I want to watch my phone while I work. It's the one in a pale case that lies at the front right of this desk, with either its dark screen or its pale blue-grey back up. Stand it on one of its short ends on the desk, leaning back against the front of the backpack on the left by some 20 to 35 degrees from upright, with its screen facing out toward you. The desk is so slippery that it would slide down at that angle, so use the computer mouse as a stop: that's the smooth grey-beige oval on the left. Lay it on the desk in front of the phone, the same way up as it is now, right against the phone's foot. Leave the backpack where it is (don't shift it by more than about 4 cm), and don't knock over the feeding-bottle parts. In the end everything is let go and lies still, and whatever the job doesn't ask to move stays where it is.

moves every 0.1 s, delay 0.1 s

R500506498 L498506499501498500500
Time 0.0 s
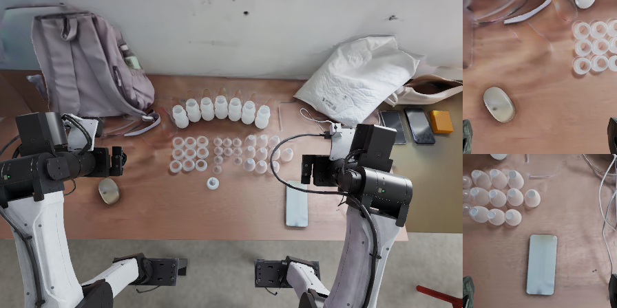C569 R555646301500589546600501498098 L417647307500589546600500498098

R500512496501501500500 L495512497501496500500
R499523491504501499500 L490523494503492501500
R499528486506502499500 L486528490506488502500
R498541478507502499500 L479541484508482502500
R499551476508503499500 L474552481508478502500
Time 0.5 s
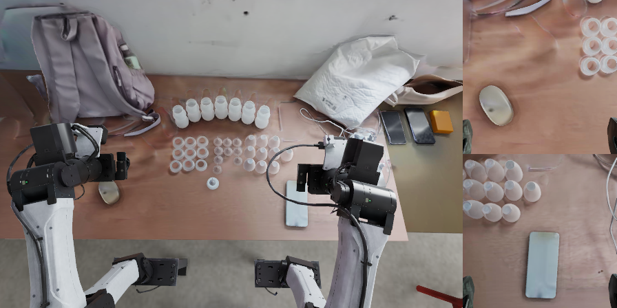C569 R555657298500588548600501498098 L415658306497588548600501504098

R499560472508504500500 L471560479507476502500
R498562472508503500500 L470563479507475502500
R497562474507503501500 L470562479507474502500
R497561476507502501500 L470561479507474502500
R497552479507502500500 L473553481506476501500
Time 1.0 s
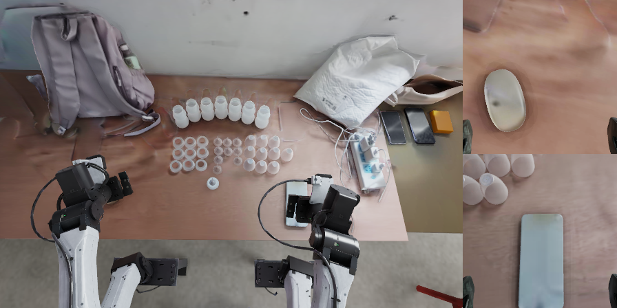C569 R555684286505582557600500492098 L404686300480582554594502533098

R497544483507501500500 L476545483505479501500
R498529490506500500500 L482530488505484501500
R498519494504499500500 L486519491504488501500
R498507499504499500500 L490507495503492501500
R499500502503499499500 L493499498503494502500
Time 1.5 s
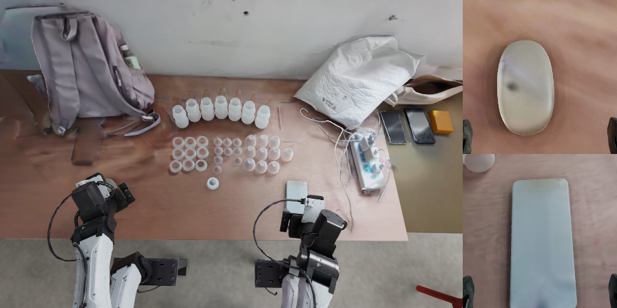C569 R554701279506579561599501489098 L398704294468580552586500552098

R500497503503499499500 L494496500503496502500
R501496503 L495495500503497502500
R501496503 L496495500503498502500
R500496503 L496495500502498502500
R500497502 L496496500
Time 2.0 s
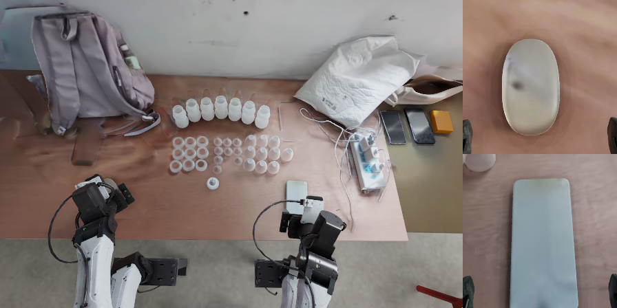C569 R554701280506578562599500490098 L397704294467579552584500554098

L497497500
L498497501
L499498501
L499498501
hold
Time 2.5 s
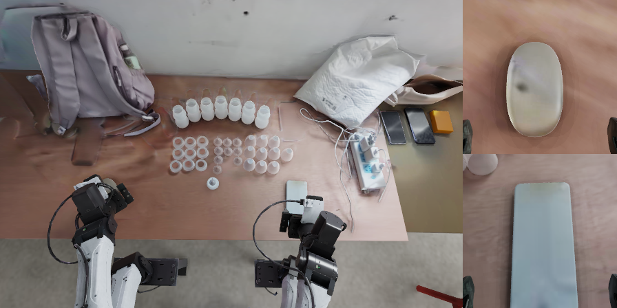C569 R554701280506577564600500490098 L396703293465578552583501555098

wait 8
R500505501 L497503504
R500509502 L494508507
R500520503 L491519510500500499500
R500527504 L490529510498501498500
R499523501497501502500 L496530503496502497500
R498524499496501502500 L502532499494503496500
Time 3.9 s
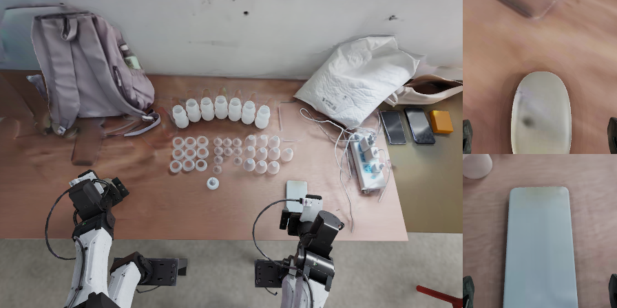C569 R555706282507575566600499490098 L390705299461574555581500558098

R499522502497501501500 L503528501496504496500
R498521500497501502500 L503525500496503496500
R498520498496502502500 L505526497495503496500
R499517500497502502500 L506525498496503497500
R499515499497502502500 L507524497496503497500
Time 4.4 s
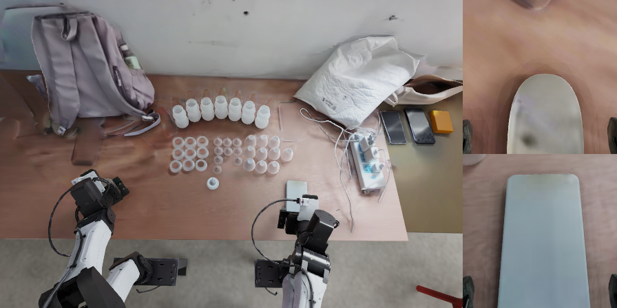C569 R554712284506575566600500491098 L388711301462575554582500558098

R499515498496502502500 L508522495496503497500
R500513499497502501500 L507519495496503497500
R500513499497502501500 L507518495496503497500
R499512498497502501500 L508517495496503497500
R499511498497502501500 L508515494497502497500
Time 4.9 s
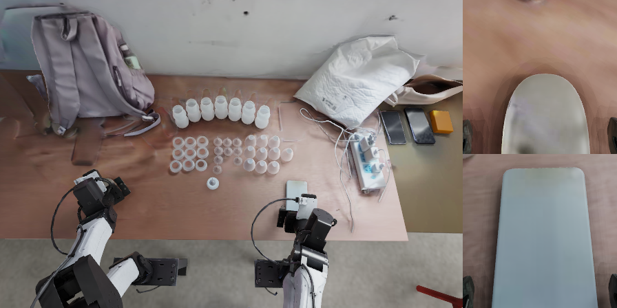C569 R554716285505575566600500491098 L388714302462575554582500557098

R500511498497502501500 L508514494497502497500
R500509497497502501500 L508513494497502497500
R500508496497502501500 L508513494497502497500
R500505497497502501500 L508513494497502497500
R500505497497502501500 L506510496497502497500
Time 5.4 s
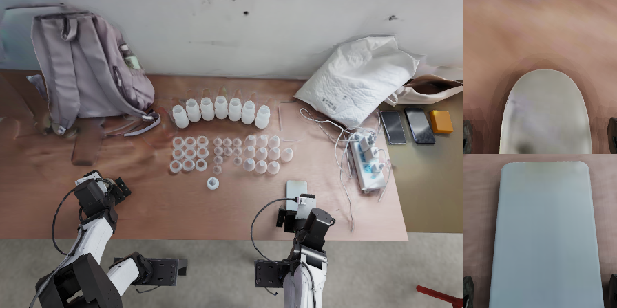C569 R554718285505575565600501491098 L388715301463576553582500557098

R500505497497502501500 L504505498
R500505497497502501500 L502502500
R500505497498502501500 L502502500
R500504497498502501500 L502502499
R500505496 L502502499
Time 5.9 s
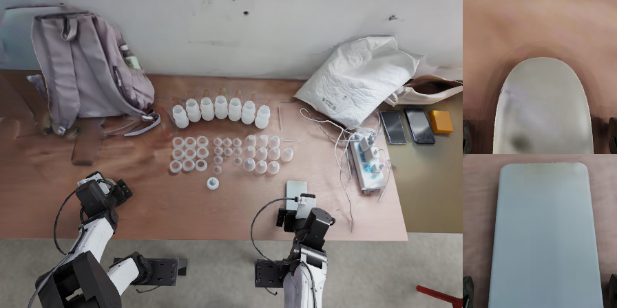C569 R554718286506575566600501491098 L389717301464577553583500556098

R500504496 L501502499
R500504496 L501502499
R500504497 L501501499
R500504497 L501501500
R500504497
R500504496
R500504496
R500504497498501500460 L501501500500500500460
R500504497498501500460 L501501500500500500460
R499504496498500500460 L501501499500500500460
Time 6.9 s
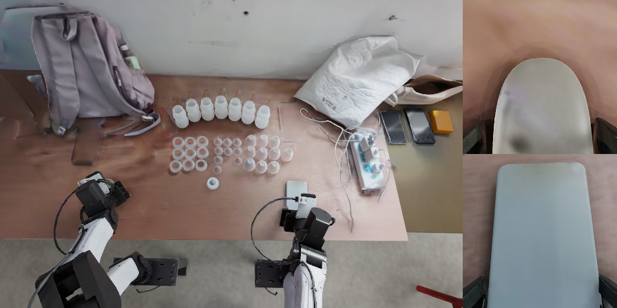C569 R555718286506575565599501490075 L389717301464577553583500556069

R499504496498500500460 L501501499499500500460
R499503497499500500460 L501501499499500499460
R499503497499500500460 L501501499500500499460
R499503497 L500501499500500500460
R499503497
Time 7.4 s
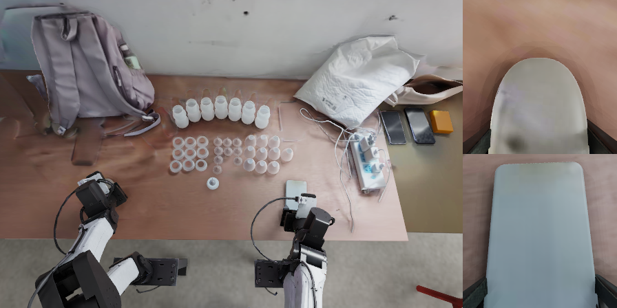C569 R555718286506575565599501489073 L389717301464577553583500556058

R499503497
R499503497
R499503497
R499498497 L501496499
R499494497 L501491499
R496480500498500501490 L499481503
R493468503498500502490 L496471508502501501490
R486449510498500503490 L490462522505504503490
R483433518501501504490 L485454535508507505490
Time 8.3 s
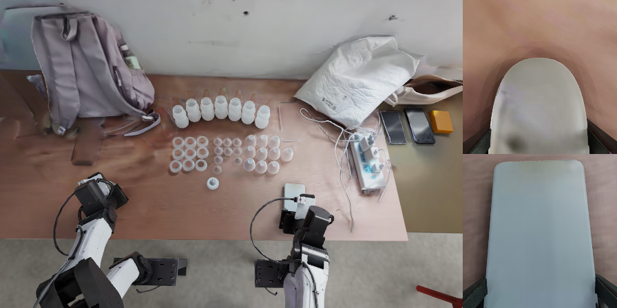C569 R552715282504582557599503490073 L392716298470582549584499554058

R477418528502502506490 L476451555511512507490
R474409534504504507490 L473458565511516507490
R466416534501506510490 L472469572511520507490
R461424533498507513490 L472472578512523508490
R453437533494508516490 L472472580513524508490
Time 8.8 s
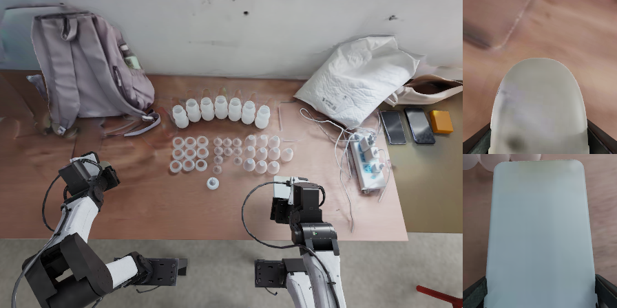C569 R539692286495591541599510490073 L386709317480579558592495539058

R447446533492509519490 L473472580513524508490
R438457533489508524490 L476472571513522508490
R432462532487508527490 L479472562512520508490
R427466530485507530490 L483474547510515507490
R424467528483507531490 L485475536509511507490
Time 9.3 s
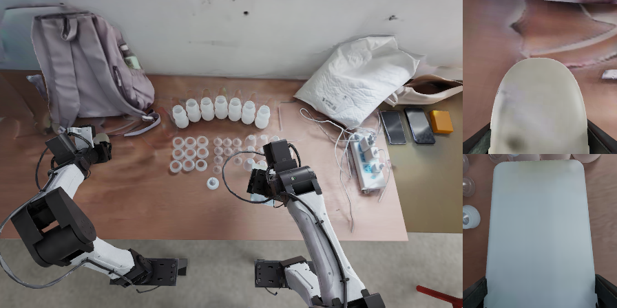C569 R519681296480597516594523476073 L379708343496573568599494512058

R422465527482506532490 L488477524508507506490
R420464527481506533490 L488478517507503506490
R420463525481505534490 L489479513506501506490
R420462524480505535490 L488479512506500505490
R421460522480505535490 L488479512506500505490
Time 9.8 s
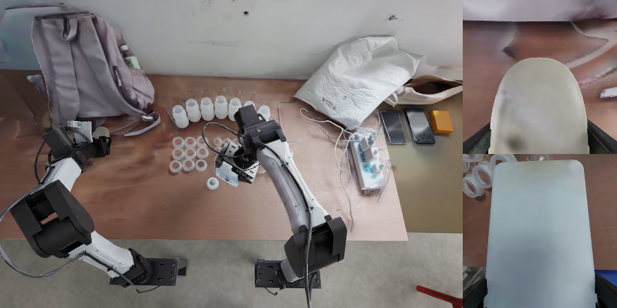C569 R492678307453587489581538456073 L379707347501571570600494504058

R421459521479504535490 L488479512506500505490
R430458516481504532490 L490483510505500505490
R438458513484503530490 L493489506503500503490
R454459509488502526490 L496493503
R465459506492501522490 L497496502
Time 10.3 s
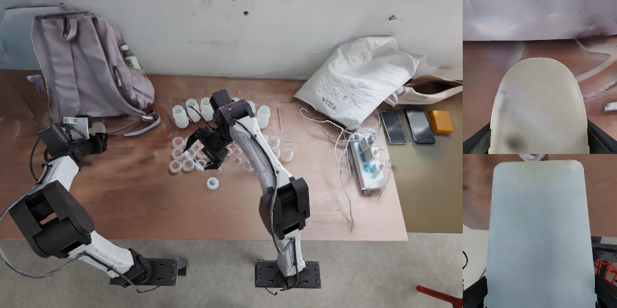C569 R467675316430565471565543437073 L376703350499569573600497504058

R477463503497500518490 L498498501
R484465501501499515490
R488467500503499513490
R490469501504498512490
R490470502505498512490
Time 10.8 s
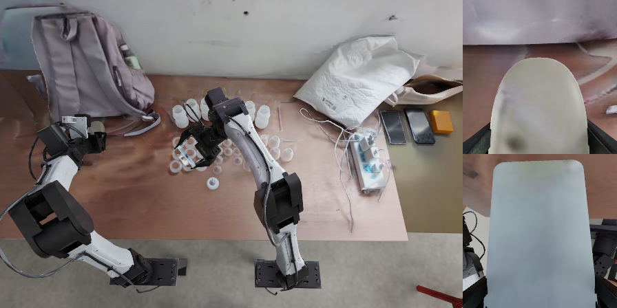C569 R462673316425557468560541431073 L376703350499568573600498504058

R490470502506498512490
R492474500505498510490
R495480498503498507490
R497484498503499505490
R499490498502499503490
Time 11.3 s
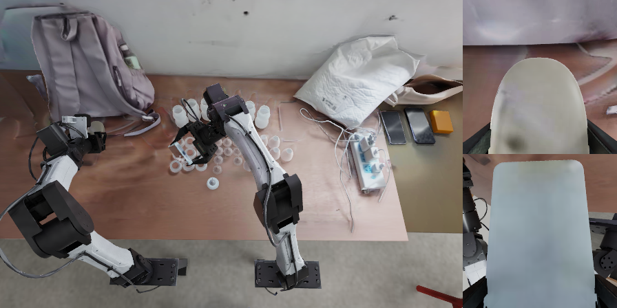C569 R460668317420552469557547433073 L376702350499568573600498504058

R501494498
R501495499
R501495499
R502495499
R501496499
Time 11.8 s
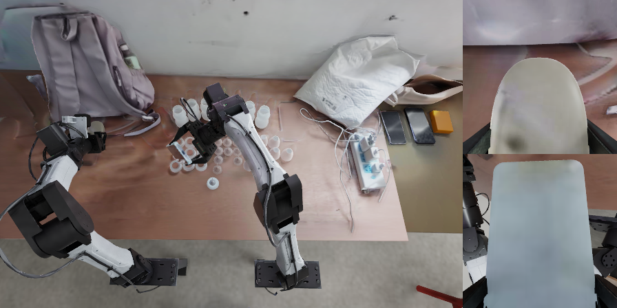C569 R459667317420551468557549433073 L376702350499568573600498504058

R501497500
hold
hold
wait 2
L500507504498500501490
L500515509495501501490
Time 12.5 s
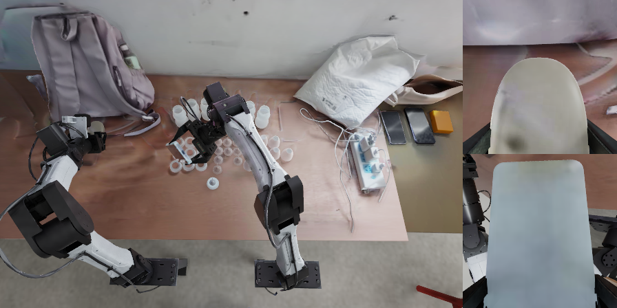C569 R459666317419550469556550434073 L376702351498568573600498504058

L501524514492502500490
L504530514490503500490
L507529513491503500490
L509523511492503500490
L508515507495503500490
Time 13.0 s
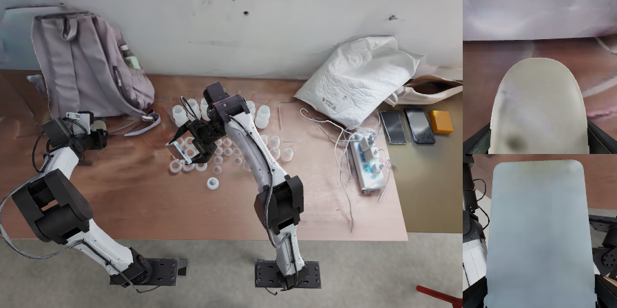C569 R459666317419550469556550434073 L373710356499574567600499503058

L507513504496502500490
L508513503497502500490
L508515503496502500490
L509516503496502500490
L509514503497502500490
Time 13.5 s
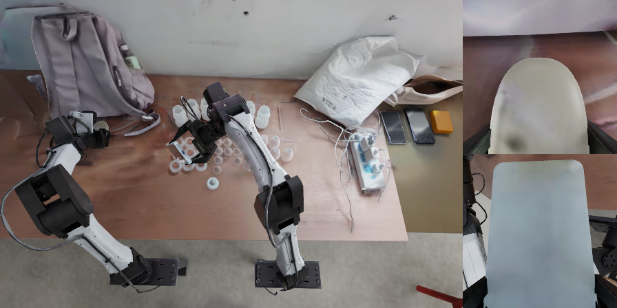C569 R459666317419551469557550435073 L373714357499576565600499503058

L509514502498502500490
L508514501
L508512501
L510511499497502499490
L510510498497502499490
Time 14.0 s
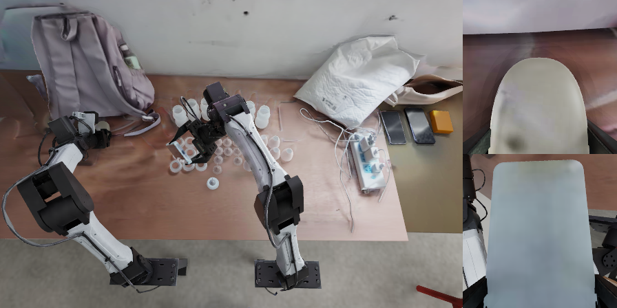C569 R459666317419551469557550435073 L373716358498576565600500503058

L510509499498502499490
L510509499498502499490
L510509499497502499490
L509508498498502499490
L507508498
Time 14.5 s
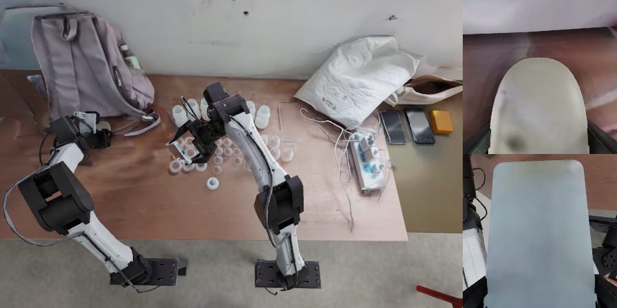C569 R459666317419551469557550435073 L374717358499576565600500502058

L505508497
L505508496
L504508497
L504508497
L504508496
L504507497
L504507497
L504507497
L504507497
L503507497498500499540
L503507497498500499540
L503507496498500499532
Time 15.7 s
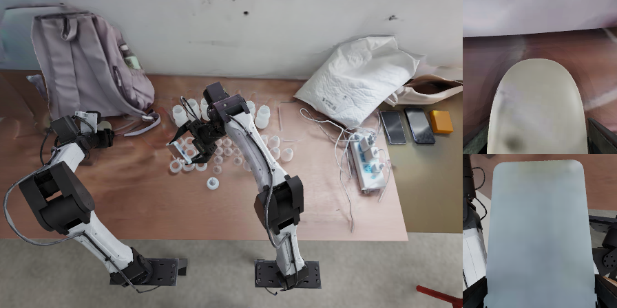C569 R459666317419551469557550435073 L375717359500576565600500500080

L497507494497498499500
L496506494497498499500
L496506494497498499500
L496506494497498499500
L496505495498498499500
L496505495498498499500
L496501494498498499500
L496496493498498499500
L496483491
L496471489
L498453487500499500500
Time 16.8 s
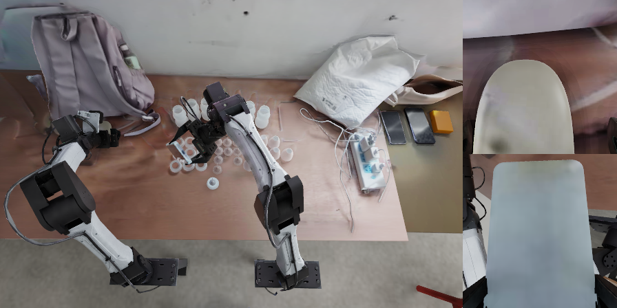C569 R459666317419551469557550435073 L377717358502577564600499498098

L499437489505500502500
L507423491512504505500
L514412491518508507500
L529411485523515508500
L540417481525520508500
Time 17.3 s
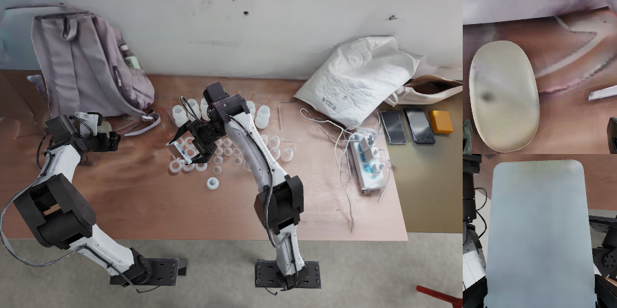C569 R459666317419551469557550435073 L383705349506578562600497494098

L550424478527524509500
L557426478528526509500
L561427477529528509500
L562428476530528509500
L563430474530528509500
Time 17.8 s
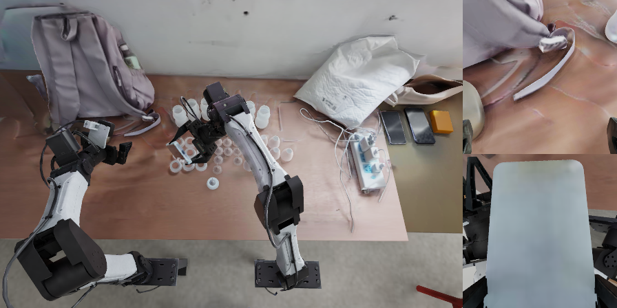C569 R459666317419551469557550435073 L404687338522561576594508466098

L563432471530528509500
L562440468529527509500
L560449465529527508500
L556465461527525507500
L552477459525524507500
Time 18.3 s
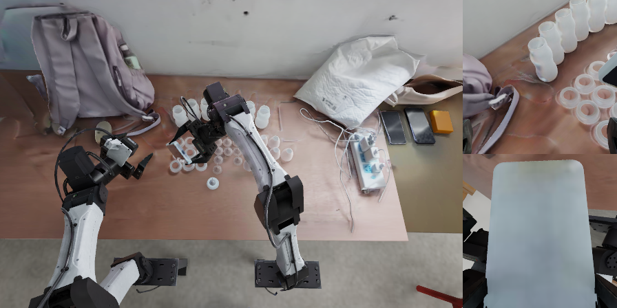C569 R459666317419551469557550435073 L429673326545540580576529442098

L544488461522521506500
L536492465520517506500
L525492473517513504500
L518489480515509504500
L509484489512506503500
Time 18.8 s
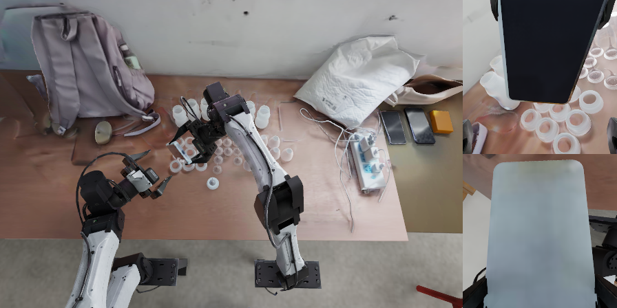C569 R459666317420551469557550435073 L445677312561529573560543433098

L505480494510504502500
L502478498510502502500
L501478499510501502500
L500478499509501502500
L500478499509501502500
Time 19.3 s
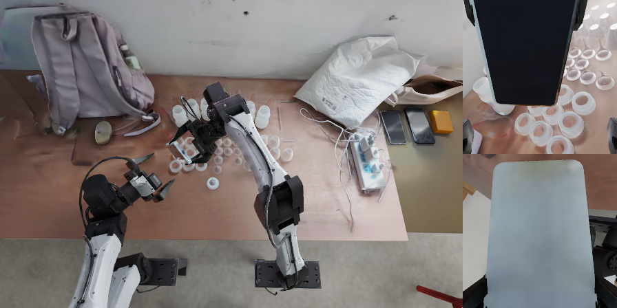C569 R459666317420551469557550435073 L446678310564528572558545432098

L500481500508501501500
L499486501505500501500
L499491501
L499493502
L499494502
